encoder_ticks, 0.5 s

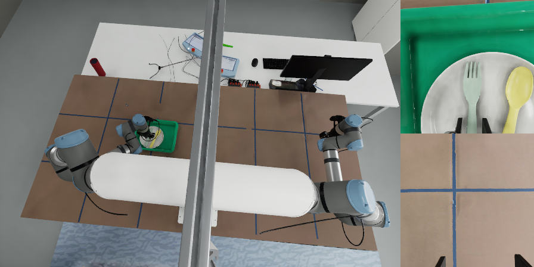R joints 91 -94 93 -87 131 2, 482 -844 208, 4 -6 -100, 1 -100 6, 87. L joints -43 -99 -95 -114 -119 -51, 450 436 26, 0 0 -100, -12 -99 0, 30. Camera -144 -1 1610, 39 2 -92, 9 -100 1
3079,983,3104,1060,3535,2068,87,1555,923,973,755,689,1464,30

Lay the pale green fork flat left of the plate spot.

3079,983,3104,1060,3535,2068,87,1550,927,956,771,687,1468,0
